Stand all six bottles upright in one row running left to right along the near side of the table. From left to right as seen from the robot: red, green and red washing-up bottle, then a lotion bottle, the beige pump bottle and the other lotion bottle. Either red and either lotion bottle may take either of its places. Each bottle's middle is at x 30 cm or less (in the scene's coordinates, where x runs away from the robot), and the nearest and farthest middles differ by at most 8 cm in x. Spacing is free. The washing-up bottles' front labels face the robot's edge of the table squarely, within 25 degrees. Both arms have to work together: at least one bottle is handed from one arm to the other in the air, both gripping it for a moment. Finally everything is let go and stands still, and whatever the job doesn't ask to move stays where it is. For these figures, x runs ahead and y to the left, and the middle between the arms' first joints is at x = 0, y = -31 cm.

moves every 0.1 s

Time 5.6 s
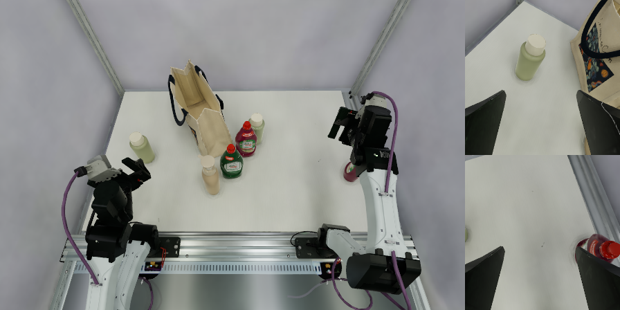C559 R592667375521547586596508472086 L417672346471515595589467532086

R489502496499498500486 L500500502500501500500
R477505492497496500486 L500499504499502501500
R464505488496493500490 L499499506498504501500
R457504484496492500500 L500498509498506502500
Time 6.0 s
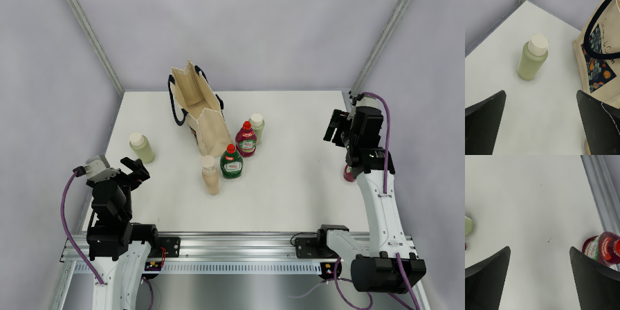C559 R584668374515549586598507479071 L415673346469517594588467535086

R459502483497494500500 L502496511498509503500
R461502484497495499500 L506495514498513504500
R462502485497496499500 L507492516498516504500
R462502486496496499500 L506491517499517505500
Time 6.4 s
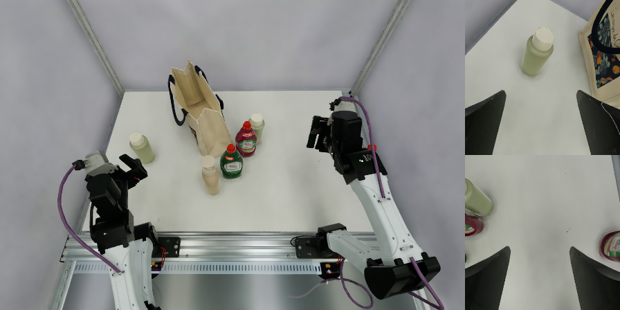C559 R569670370505552585599506491071 L413677349473524593589469534086

R475499490 L507487514501515505500
R475498492498499499500 L508485517501517506500
R472495492499498499500 L506484519500519508500
R462493491500495499500 L500486523499519508500
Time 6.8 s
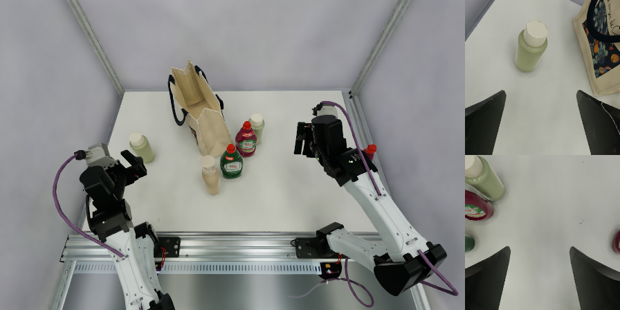C559 R558673366500557582600503498071 L414678353484530594593472525086

R472491493500497500500 L499487519500515508500
R473491494500498500500 L501489518500516508500
R471491493500498500500 L501487518501517509500
R461492490500495500500 L497486520500518509500
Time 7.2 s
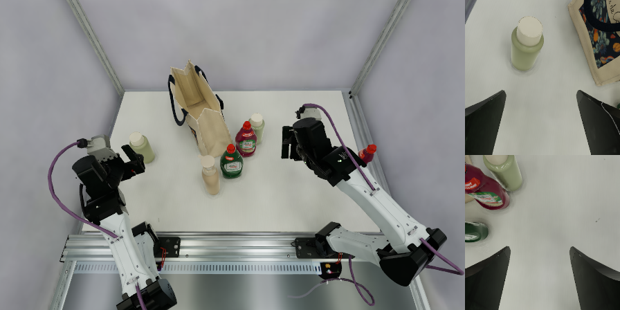C559 R547673364493559581600502507071 L413681357495537593596475515086

R471492493500497500500 L496487518501515508500
R473493494500497500500 L497491516500515508500
R471492494501497500500 L499491515500516508500
R461492491500494500500 L498491517498517508500
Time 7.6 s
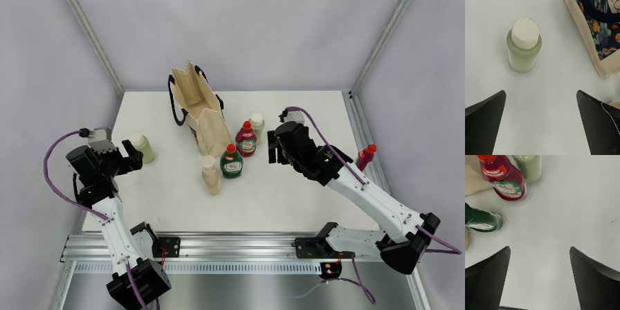C559 R536674361488561578599501515071 L412682362505543590598479505086

R469492493501496500500 L497493513499514507500
R470492494500497500500 L498497512498514506500
R469492494500497500500 L500498512498516507500
R460491492500495499500 L500494515498518507500
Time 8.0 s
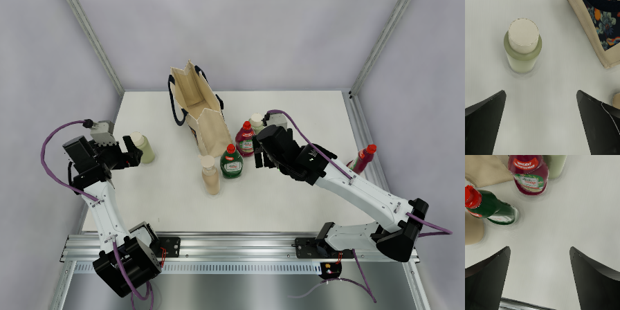C559 R525675358482563576597500523071 L410685366514549586598482495086

R469493494501496500500 L500491513500515507500
R470494493500496500500 L501494513499516506500
R469494492500495500500 L502499512497517506500
R459492490499493500500 L501495516498519507500
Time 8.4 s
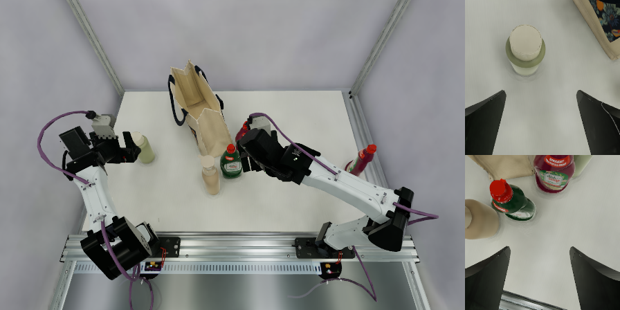C559 R514676355477565572595499531071 L407686371521555581598485485086

R467494492500495500500 L502495513499516506500
R468495491499494500500 L503498511499517505500
R467495490498493500500 L503498511498517505500
R458493488498491500500 L501496516498519506500
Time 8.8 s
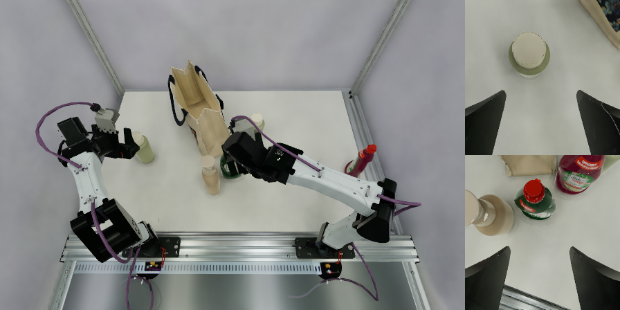C559 R503677353473567569593498538071 L405688375528560575596489473086

R465494489498492501500 L503497512499516504500
R469497489498492499500 L504498509499515504500
R474496490498493499500 L505497506499514504500
R472493491499493499500 L504495509500514504500
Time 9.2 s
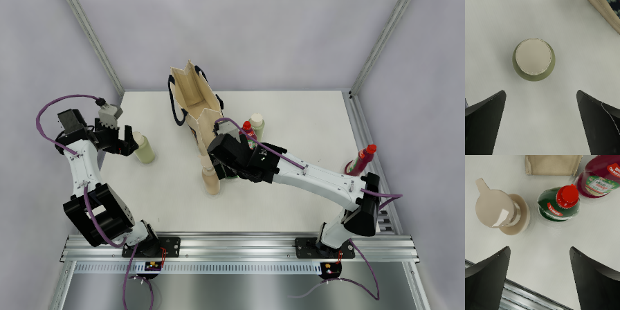C559 R493678350469569566590499544071 L404689379533565569593493463086

R474494490499493499500 L503496509500513503500
R480496491500494499500 L504498505499511502500
R484495493500494499500 L504496503500509501500
R487494494500495499500 L505495503500508501500
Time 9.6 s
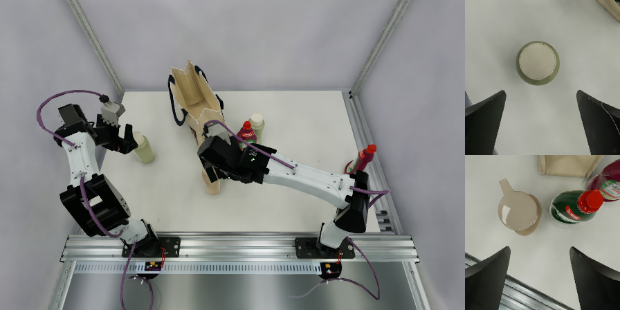C559 R488679349467570563588498548071 L403690381535568565590495456086

R487493495500495499500 L505495503500507501500
R487493494500496499500 L504495503500507501500
R488494493500496499500 L504496503500507501500
R488495493500496499500 L502496502500506501500
